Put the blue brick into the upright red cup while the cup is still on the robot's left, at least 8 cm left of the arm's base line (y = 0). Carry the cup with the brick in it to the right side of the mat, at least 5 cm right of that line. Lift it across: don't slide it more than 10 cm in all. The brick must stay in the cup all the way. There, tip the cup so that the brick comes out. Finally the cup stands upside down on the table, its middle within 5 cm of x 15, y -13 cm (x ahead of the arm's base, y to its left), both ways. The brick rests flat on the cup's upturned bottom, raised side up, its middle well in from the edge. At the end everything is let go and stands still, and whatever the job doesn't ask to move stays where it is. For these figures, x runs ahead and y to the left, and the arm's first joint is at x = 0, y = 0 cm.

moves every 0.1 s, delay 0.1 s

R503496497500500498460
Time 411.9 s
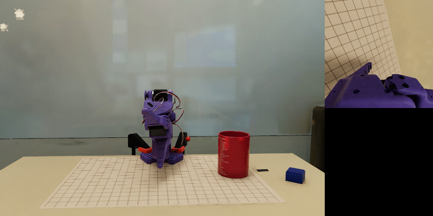C508 R493544375498580440526558577116

R508495496502498497460
R516486491504498493460
R523479487507499490476
R530475486510499489488
R535472486511500489500
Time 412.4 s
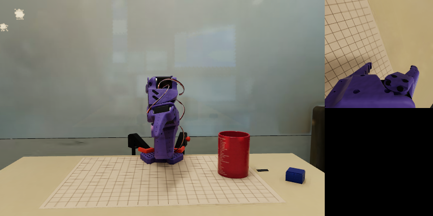C508 R501534368509582444535550579062

R540476490513500490500
R544480492514500491500
R552490497515500492500
R559498502516501493500
R560509511517501496500
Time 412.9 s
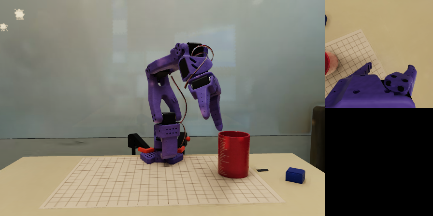C508 R526523363526589462546523586062

R559515517516502497500
R555524523515502499500
R552530526513502501500
R546532531512502503500
R542531535511501504500
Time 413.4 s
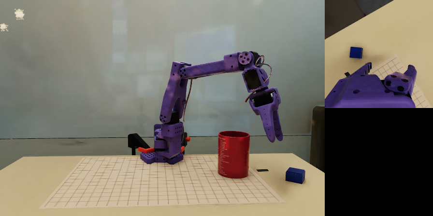C508 R555534373529594482552500585062

R530529530508501505500
R519529524506500505500
R509528515504500506500
R502529510503499507500
R499522506502500505500
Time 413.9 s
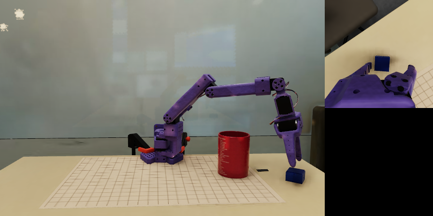C508 R565547381524597491554495584062

R499516506502499504500
R498510505502499504500
R499503502501500502500
R499501503
R499502504
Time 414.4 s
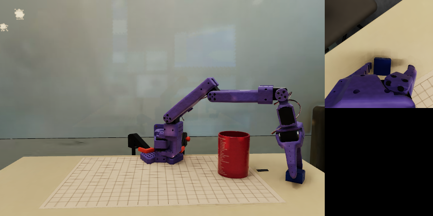C508 R565550381523597491555495583062

R498503505
R498503505
R498503505
R499503505
R498504505
R498504505
R498503505
R498504505
R498504505
R498504505
R498504505
R498503505
R498503505
R498504505
R498504505
R498504505
R498504505
R498503505
R498503505
R498503503
R499502503
R498503503
R499502503
R497501498500501501481
R494502494500503501481
R495504498501502502460
R498501499500501501460
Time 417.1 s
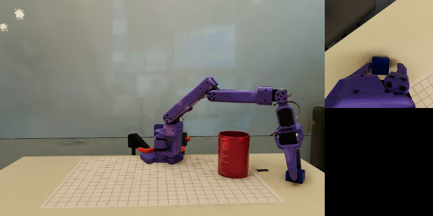C508 R564551380522597491556495582034

R499501502500500501466
R499502502501500501470
R499502502500500501470
R499501502500500501470
R499494502
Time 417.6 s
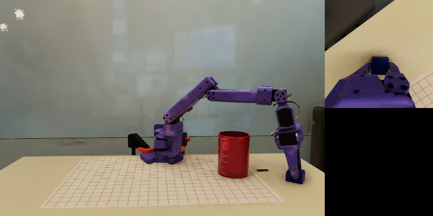C508 R564551380522597491556495582030

R499486502500500500490
R495478503500499500490
R490473504500498500490
R481466506498497499490
R472464509498496500490
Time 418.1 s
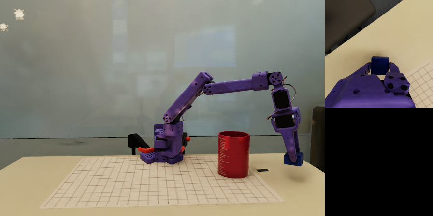C508 R560539381525596489556495583030

R465465511498495501490
R460467513498494502490
R457481515500494505490
R457494516501493507490
R465502514502495507490
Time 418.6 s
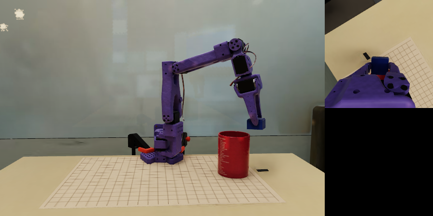C508 R540525387522597489548499588030

R476503510501497505490
R489503506501497503490
R498501504501498502490
R499501503
R499502502
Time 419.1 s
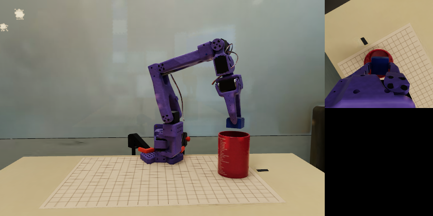C508 R535525390521597490546499589030

R498502502
R498502502
R498501502
R499501502
R499502503
R499502502
R498501502
R498501502
R499502503
R499502503
R499501502
R498501502
R498502502
R498502502
R499501502
R499501502
R499502502
R499501503
R499501502
R498502502
R498501502
R499501502
R499502503
R499506503501498503490
R499510502502498504490
R498515502503499506490
R498518502504498508490
R499520503504498508490
R499520503504498507490
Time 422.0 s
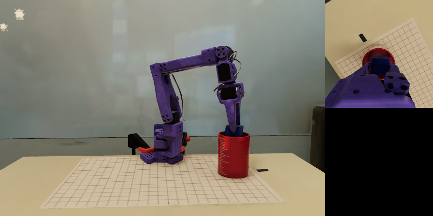C508 R535531390513599494546499589030

R498516502503499507490
R498511502503499505490
R499507502502499503528
R499504503501498502528
R499503503501498502524
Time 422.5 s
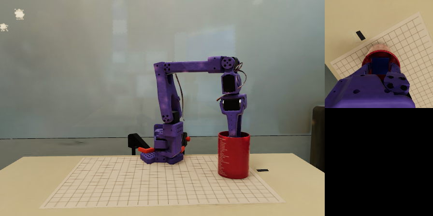C508 R535535390508600496546500589036

R498503502501499502521
R498503502501499502521
R499503502501499502521
R500498502501499502521
R500494501501498501521
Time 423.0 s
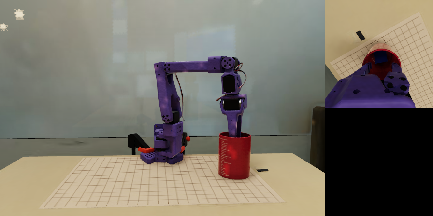C508 R535535390508600496546500589036

R510494496500499500521
R519494492499499499521
R524498487499500498521
R526500484499501498521
R521503487500500500521
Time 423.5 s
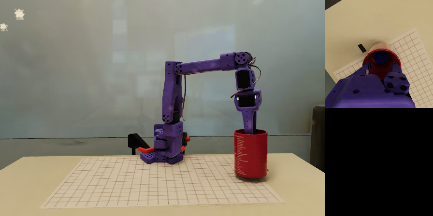C508 R545533384512599494546500589036

R516506491500500501521
R509506496501499501521
R503507499501499502521
R500505501501499502492
R500501501500499501492
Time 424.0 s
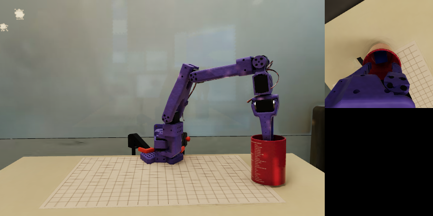C508 R550535381512599494547500588035

R500502501501499502494
hold
R499501501
R498501502
R498501502
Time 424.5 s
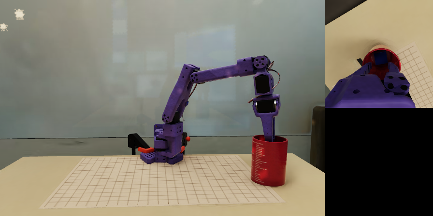C508 R550535381512599494547500588029

R498501503
R498501505501498502500
R499502504501498502500
R498502503501498502500
R498502503
R498503503501499502500
R498502503
R499501503
R499502503
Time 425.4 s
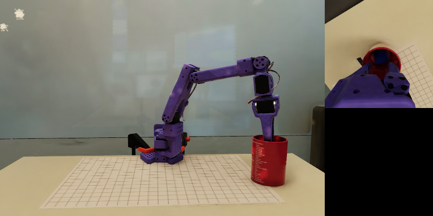C508 R550536381511599495547500588029

R499502503
R499502503
R498502503
R498502503
R499501503
R499502503
R499502502
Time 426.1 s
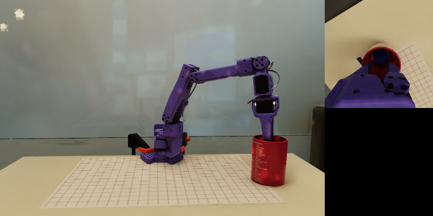C508 R549536381511599495547500588029

R499501502
R499501503
R499502502
R499502502
R499501503
R499502503
R499502503
R499502503
R499502503
R499502502
R499502502
R499496503500499500500
R499491504499499498500
R500484501496500492500
R500479497494501488500
R501483502492499485540
R501490508492497485540
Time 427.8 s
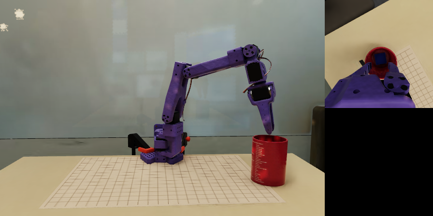C508 R550527381529595485547499588041

R498497511492495485540
R497502512492495483540
R496504513492496481538
R496503513491495480524
R496504513490495478509
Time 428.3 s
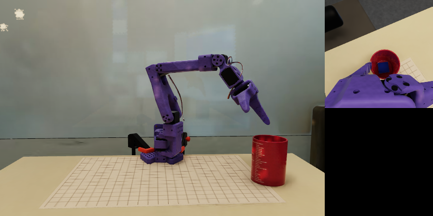C508 R549526385561574472543499590108

R496507513490495477500
R497512510492496480500
R498516507493497483500
R499520505494498487500
R500522504496498490500
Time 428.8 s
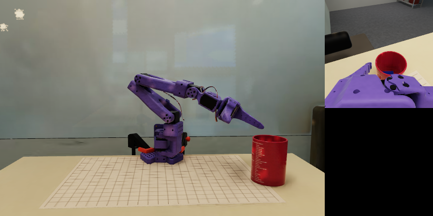C508 R548530388585539464539499592109

R499519504497498493500
R498519504498498496500
R499516503498499496500
R499517504499498497500
R503515502498499496500
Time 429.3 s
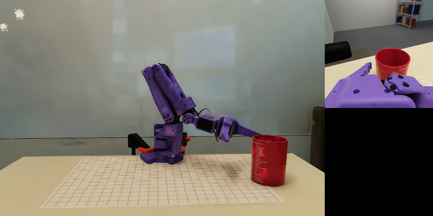C508 R549535388590521462539499592109

R506514500498499496500
R511513495498500495500
R514515490498502495500
R511513493498501497500
R508510496498500498500
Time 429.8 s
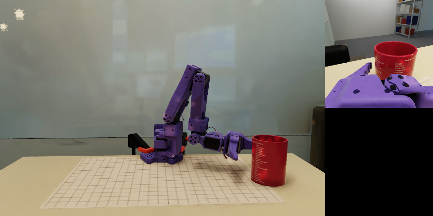C508 R554542385591511461539499592109

R505505500
R501503503500499501500
R500501502
R501501502
R500503503
R500502502
R500502502
R500502502
R500502502
R500502502
R500502502
R499503502
R500503502
R500502503
R500502503
R500502502
R500502502
R500502502
R500502502
R499503502
R499503502
R500502502
R500502502
R500502502
R500503503
R500502503
R500502502
R498503497500501502473
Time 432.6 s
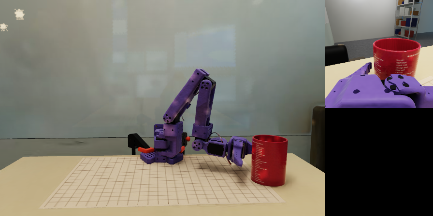C508 R555543385592509461539499592109

R497503493500503502473
R498502495500502501460
R500501499500500501460
R499497500500500501460
R498494500501500502460
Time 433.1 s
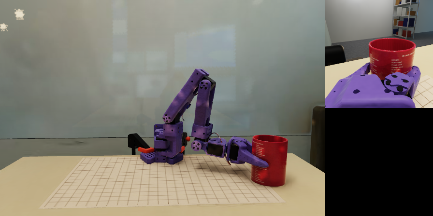C508 R555543383591509458542499591068

R494490490501505502460
R490488481500509502460
R480488465499517500490
R473489454499522499490
R462494451500526501490
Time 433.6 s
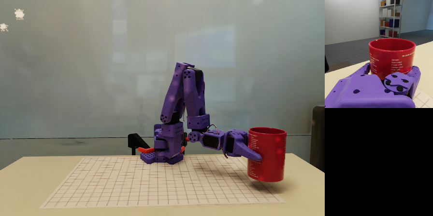C508 R546537368577510438563499578068

R455496452500527501490
R449496456500528501490
R446495460499528500490
R442495467499527500490
R439497473500527501490
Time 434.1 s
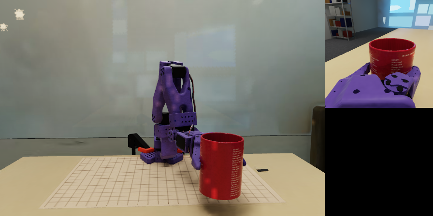C508 R518535346535511407593500536068

R436499481500527501490
R434500486500527501490
R433501494501527501490
R433501500501526501490
R434500508501526501490
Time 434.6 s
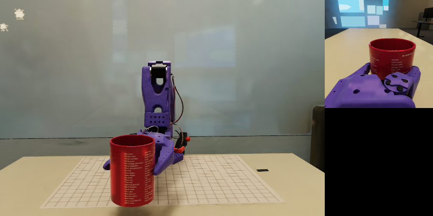C508 R482535340485510402599501485068

R435500513501526500490
R443500517500523500490
R451499519500520501490
R468500515501514500490
R480500510501508500490
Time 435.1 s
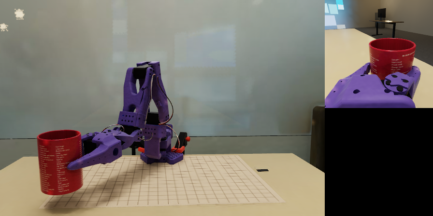C508 R454534349447511416585501447068

R493502503
R501503499499499501490
R503502498
R502500498
R502499498
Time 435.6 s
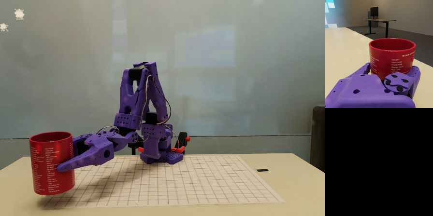C508 R451536351445512418583501444068

R501499498
R501499498
R502499498
R502499498
R501498498
R501499498
R502499498
R502499498
R501499498
R501499498
R502499498
R502499498
R501498498
R501498498
R502499498
R502499498
R501499498
R501499498
R502499498
R502499498
R501498498
R501498498
R501501499504499505490
R502503499508498510490
R500505499516497519490
R498506500521496527490
R498507500523495530490
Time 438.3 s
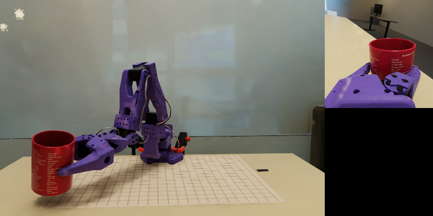C508 R452537351445514418581535452068

R498509501525495530490
R499509500525494529490
R499510500526493528490
R499510500525493527490
R500509500524492527490
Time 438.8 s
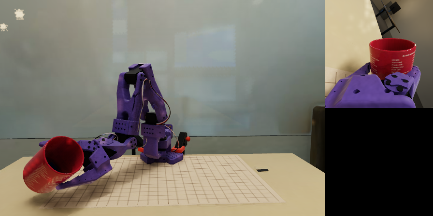C508 R451542351444522420549587490067

R500508501524492526490
R499508501524492526490
R499507500522492523490
R500506499519492521490
R500501498514493517490
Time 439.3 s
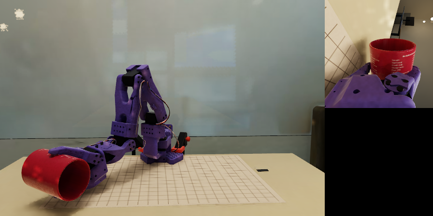C508 R451546352443528423503595532067

R501497497509495513490
R504496495506494510490
R507498493506494508490
R506499494506494508490
R504498495504495507490
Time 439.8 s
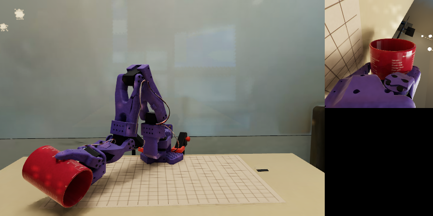C508 R451546351444529422484588545067

R503497495504496507490
R504497495505495507490
R505496495504495507490
R505496496504495507490
R501498501506497508490
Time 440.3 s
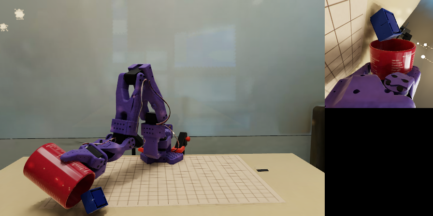C508 R452544350445528421471582549067

R498500506508499509490
R493495514509501515490
R488489521510503521490
R487487525512504526490
R487489527516504528490
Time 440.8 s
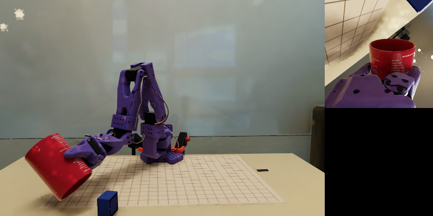C508 R447540357435521427448558563067

R490496528520505527490
R492498526522504527490
R494503522520504522490
R496505517517504517490
R499509510511502509490
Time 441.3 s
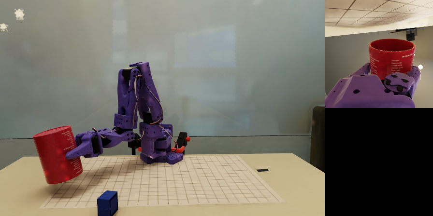C508 R442538370421510439439505579067

R499510504504501504490
R500509501
R500506499
R500503499501500502520
R500500499501500502520
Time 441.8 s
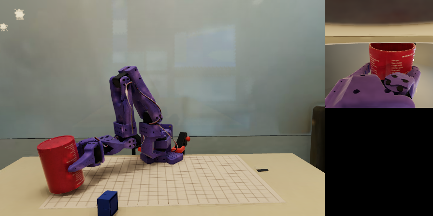C508 R442541371421510440440501580069

R500500499500500501518
R500501499500500500505
hold
hold
hold
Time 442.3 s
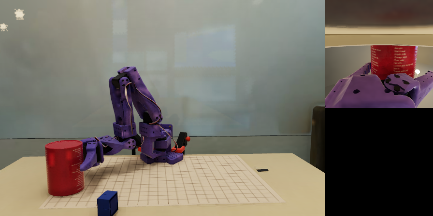C508 R442541371420509440440500580087

R500497502501501499500
R499493505502502499500
R500495503
R502500499501499499500
R502503499
R502503500
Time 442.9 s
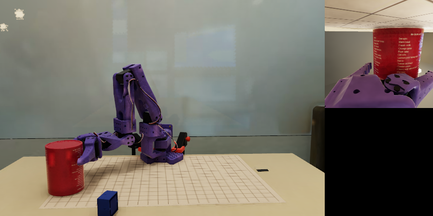C508 R441538372419508441441500581087

R502502500
R502501500
R502502500
R502503499
R502502500
R502502500
R502502500
R502502500
R502502500
R502502500
R502502500
R502502500
R502502500
R502502500
R502502500
R502502499
R502502500
R502502500
R502502500
R502502500
R502503500
R502502500
R502502500
R503500503502500498500
R504498507502501497500
R507494509503501496500
R508491510504502495500
R508489508504501495500
R507490506504501495500
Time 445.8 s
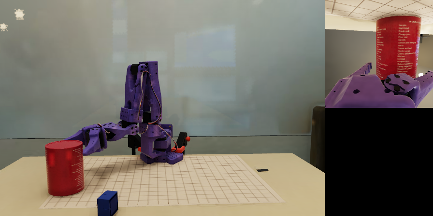C508 R444534375419516443443500582087

R506490505503500495500
R505490505503500496500
R505487504503500496500
R505485503502500494500
R508485495499498489473
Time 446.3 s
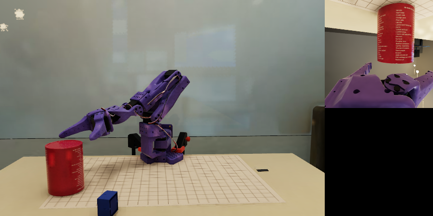C508 R447529377421529446443500582087

R511488488497497483473
R513495481497498473482
R514500477497500467500
R516503477500503465500
R518502477502505465500
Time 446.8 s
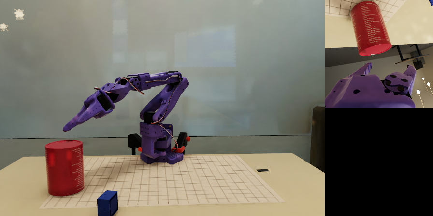C508 R452525369442559444454533582060

R520501476504508467500
R521503477507510468500
R522508479511512470500
R524513480514513473500
R526520481516514476500
